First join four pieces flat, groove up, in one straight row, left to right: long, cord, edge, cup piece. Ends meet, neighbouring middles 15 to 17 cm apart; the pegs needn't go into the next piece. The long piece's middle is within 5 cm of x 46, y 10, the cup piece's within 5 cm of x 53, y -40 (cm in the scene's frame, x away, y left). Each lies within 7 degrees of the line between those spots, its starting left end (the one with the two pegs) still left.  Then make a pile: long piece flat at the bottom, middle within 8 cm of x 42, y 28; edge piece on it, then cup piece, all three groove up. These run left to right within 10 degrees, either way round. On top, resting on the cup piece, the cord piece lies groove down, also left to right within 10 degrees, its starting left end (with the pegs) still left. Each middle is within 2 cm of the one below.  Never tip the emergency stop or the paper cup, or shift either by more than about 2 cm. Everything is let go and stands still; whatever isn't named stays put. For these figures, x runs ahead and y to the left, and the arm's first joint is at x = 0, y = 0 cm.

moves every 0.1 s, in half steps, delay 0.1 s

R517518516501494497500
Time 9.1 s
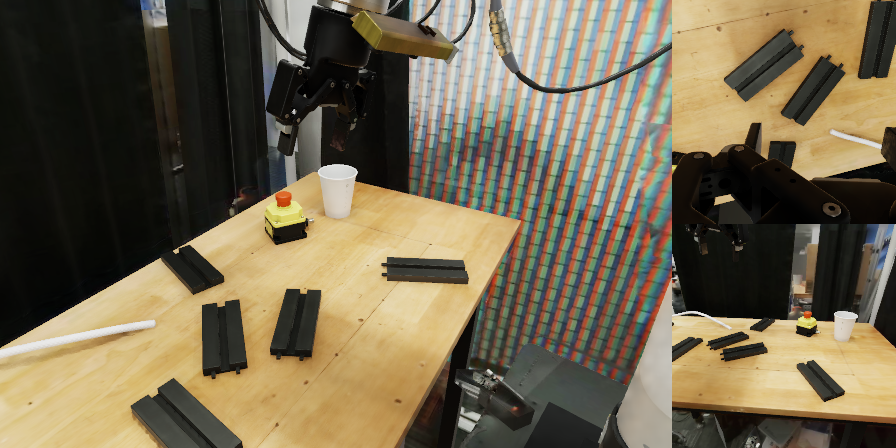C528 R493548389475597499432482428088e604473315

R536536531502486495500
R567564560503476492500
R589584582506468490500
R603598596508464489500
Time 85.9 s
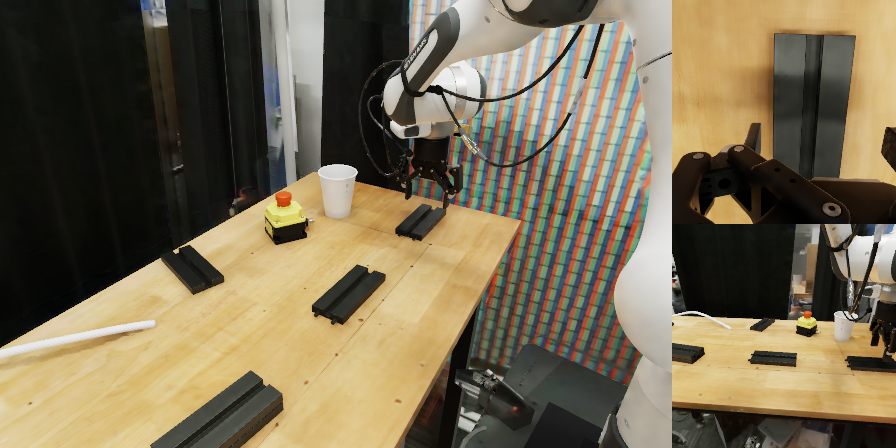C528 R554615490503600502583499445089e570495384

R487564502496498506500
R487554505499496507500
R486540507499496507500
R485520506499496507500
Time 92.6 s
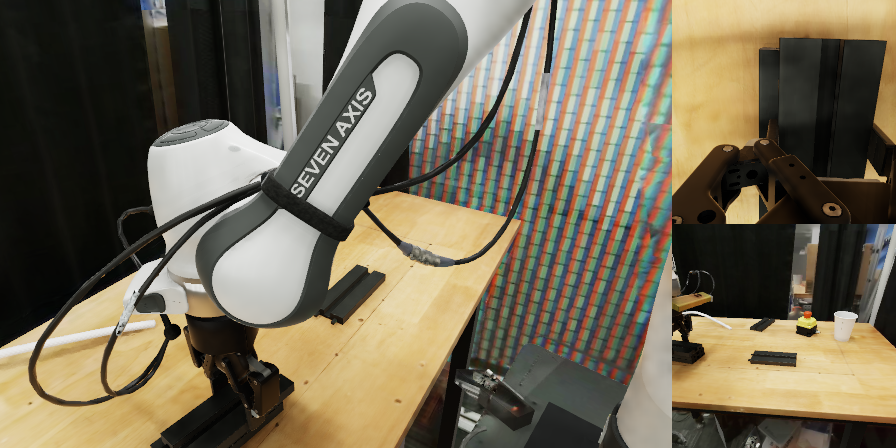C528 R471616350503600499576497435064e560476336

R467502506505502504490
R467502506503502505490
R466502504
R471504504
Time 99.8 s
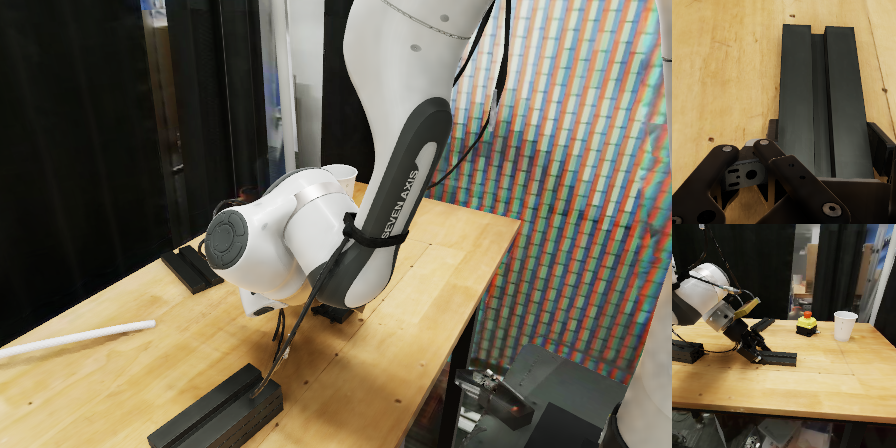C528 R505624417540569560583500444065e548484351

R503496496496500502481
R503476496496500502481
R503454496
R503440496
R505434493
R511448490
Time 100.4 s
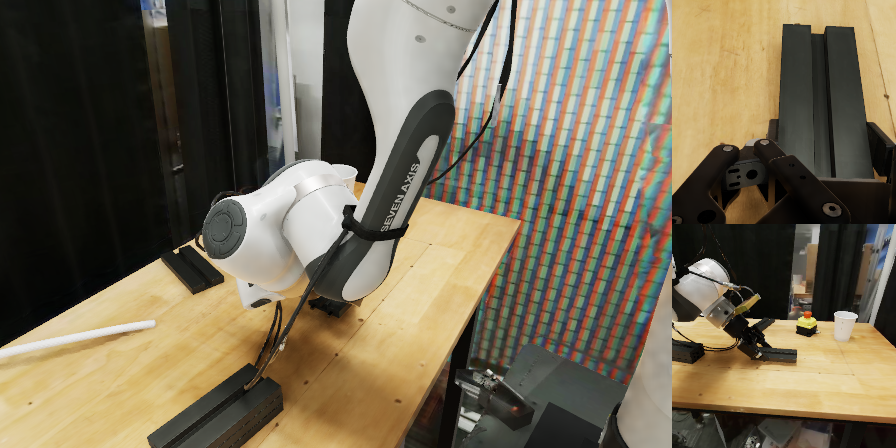C528 R504620418539570560583501445064e550483350

R516464487
R521478485
R522486482
R518490486
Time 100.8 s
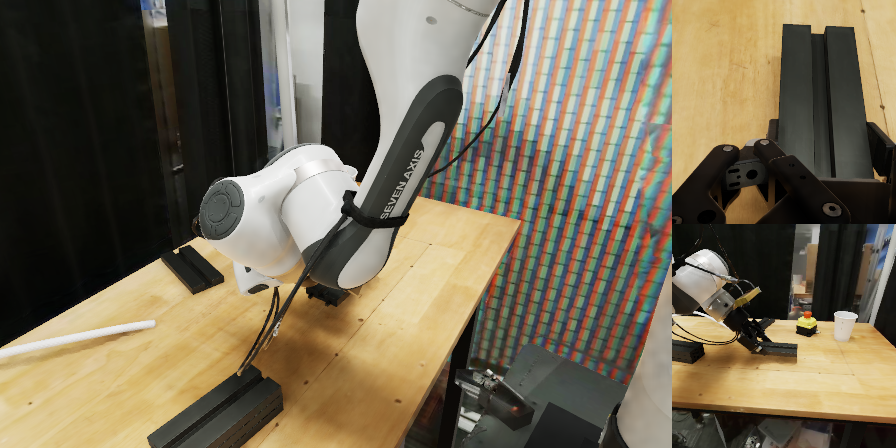C528 R503616418539570560583502445064e553481348

R514490488
R512490489
R511490490
R511490490
R511490490
R511490490
R511490490
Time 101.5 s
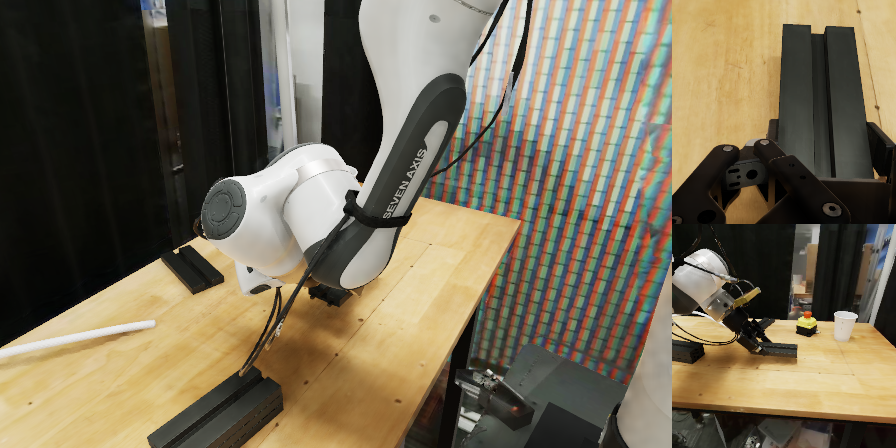C528 R504616418539570560583501445064e553481348

R509490491
R506494495
R503496496
hold
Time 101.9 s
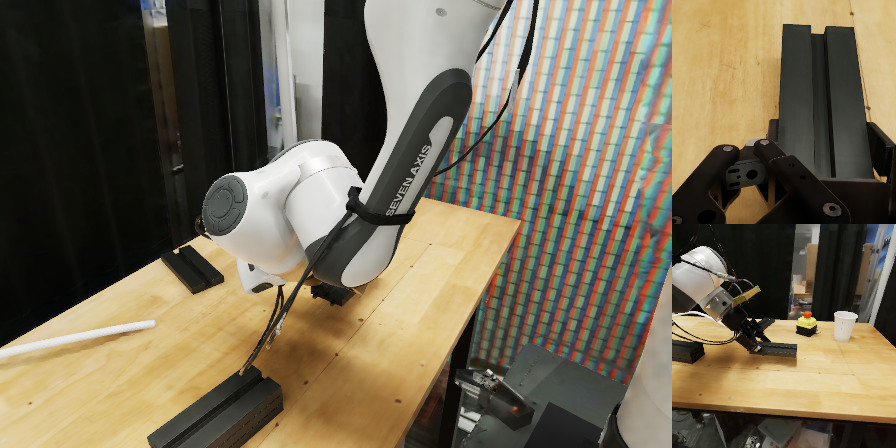C528 R505615417539570559583500444064e555480347

hold
hold
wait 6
R497496499490500507490
R495488498480502514490
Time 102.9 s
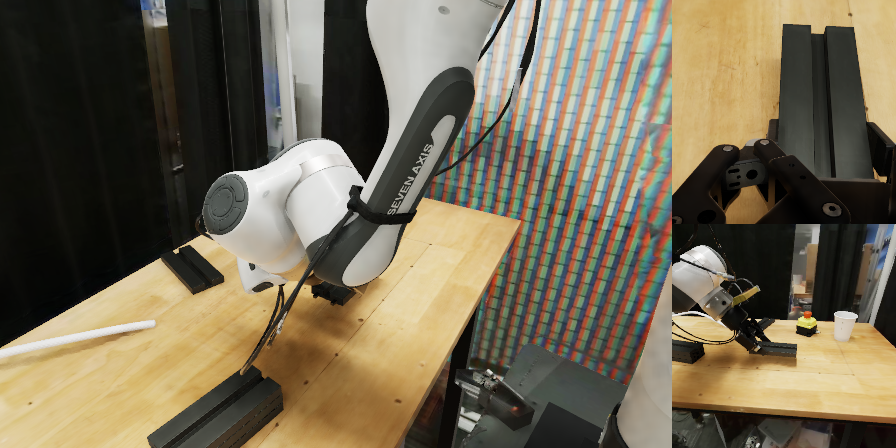C528 R505614416540571559583500444064e556480347

R490474494465502529490
R487460493455502539490
R488448490449500546490
R490442489447500550490
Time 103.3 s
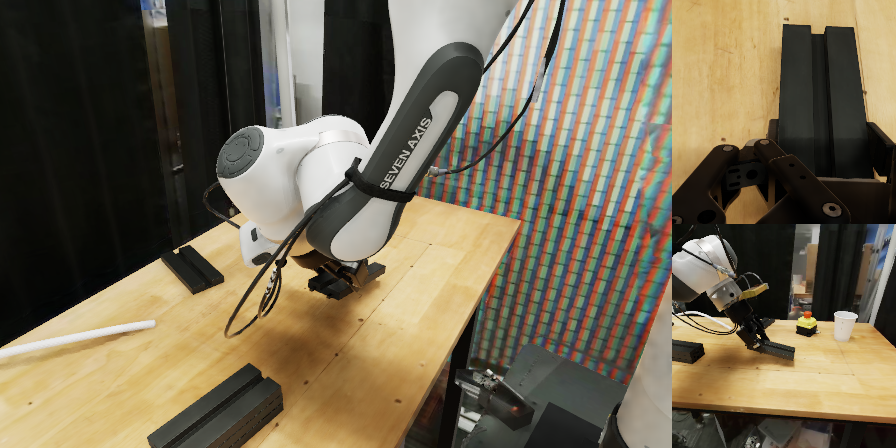C528 R504612415532585542581498442064e561477346

R491440487447500550490
R489442488448500551490
R487446488449502551490
R487448491449502551490
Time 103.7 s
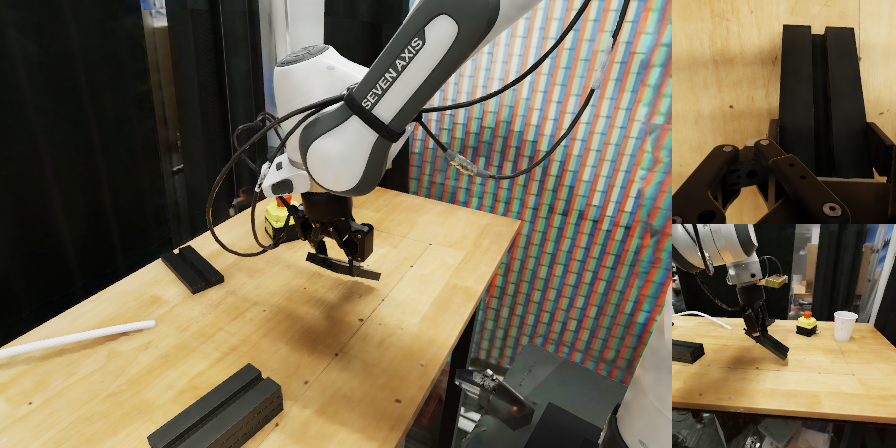C528 R502603412507599508580499439064e573473342

R487450493450502548490
R489450492449502546490
R479450490447502545490
R475450490447502545490
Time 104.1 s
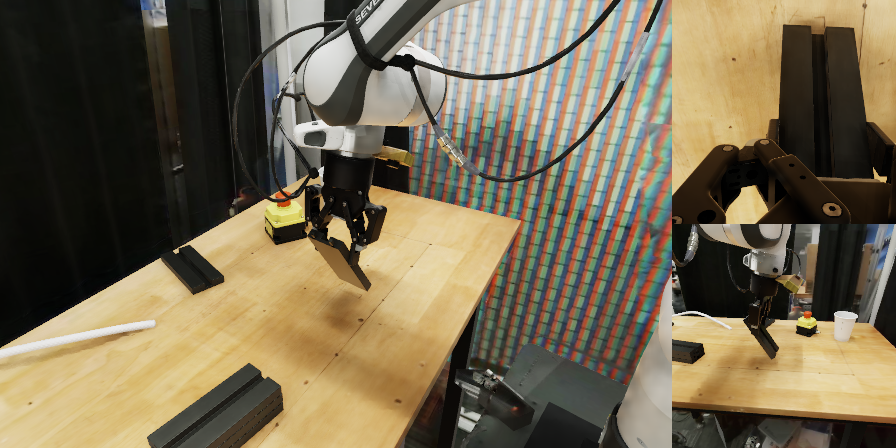C528 R501596408482596479578501437064e577472341

R468470490448502543490
R466492490448502543490
R470522498456502533490
R475542504464502525490
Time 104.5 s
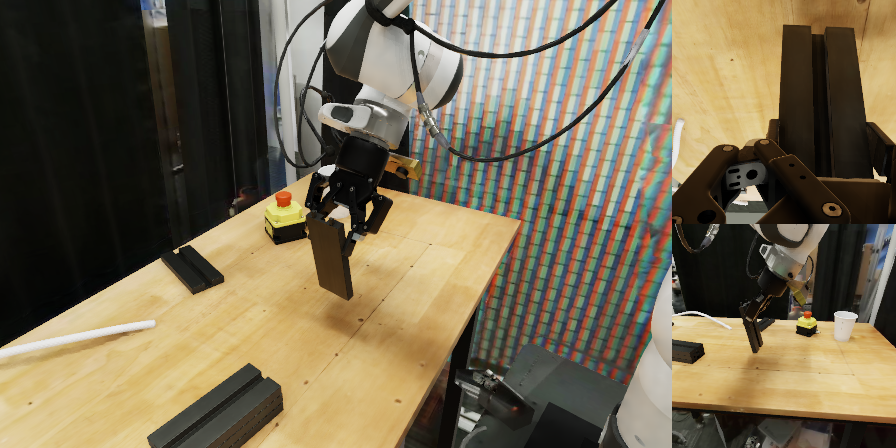C528 R497591404462582458577502436064e577473345

R481554512476500515490
R488556515488500506490
R491540518
R494522519
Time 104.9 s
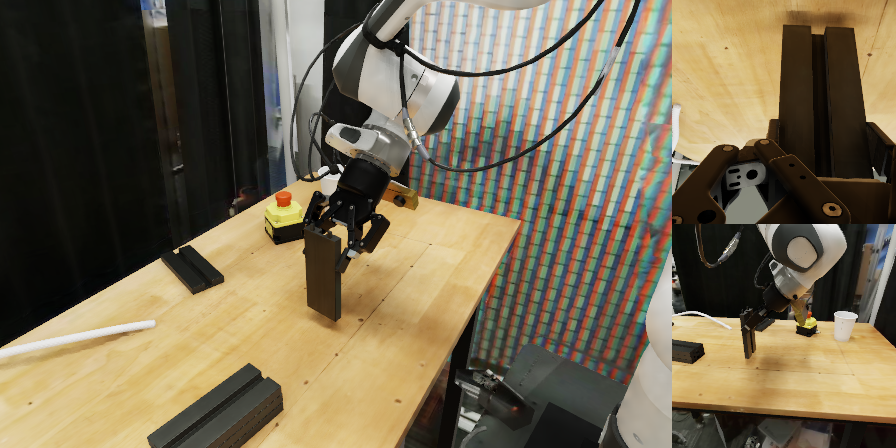C528 R495598402455573448576501435064e571476353

R497510520
R497504520
R497504517
R499506516
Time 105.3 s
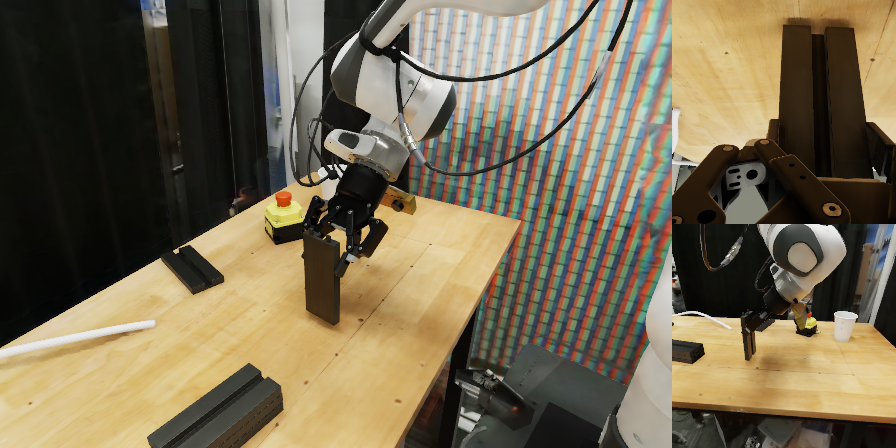C528 R495599403455572448576501436064e570477354

R498506514
R498506514
R498506514
R498506514
R498506514
R500506513
R501506511
R501506506
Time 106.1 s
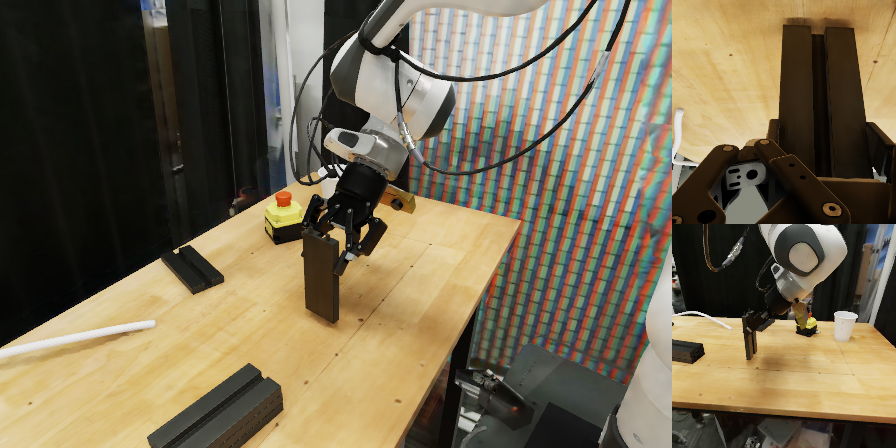C528 R495599404455573448576501435064e570477354

R499504503
hold
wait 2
R500506500
R500510500
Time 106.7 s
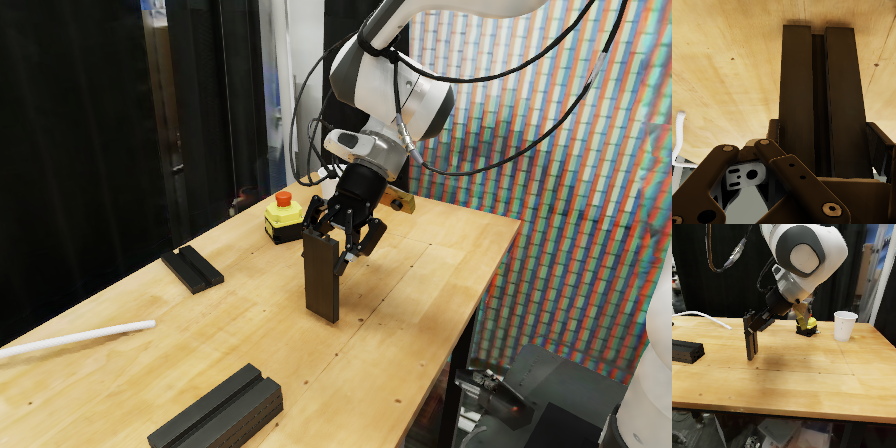C528 R495600405455573448576501435064e569477355

R500512500
R500512500
R501510502
R499508503
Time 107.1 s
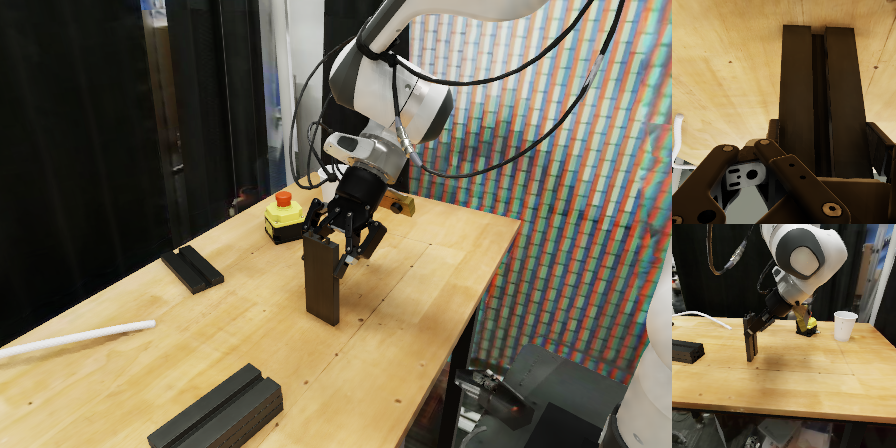C528 R495601404455572447576500435064e569478356

R499506503501500502525
R501506502500500500525
R501506502502500499525
R501504502502500499515
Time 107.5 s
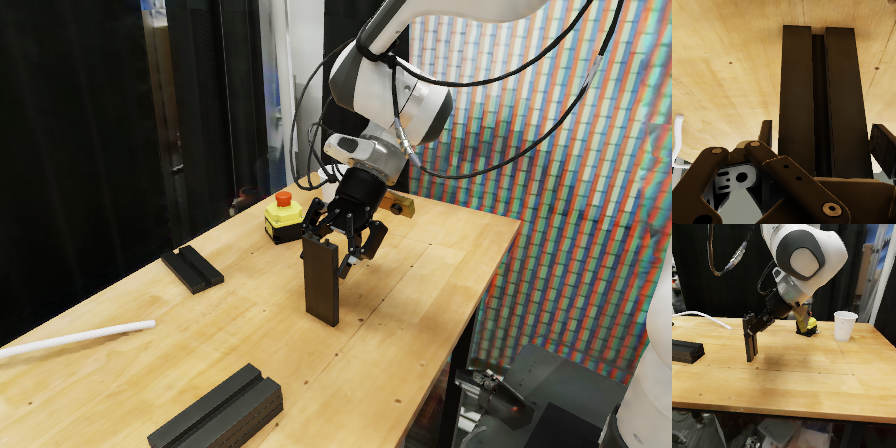C528 R495601404455572447576500435079e569478356

R501504502502500499505
R501504502
R512486514504500498500
R523468527506500495500
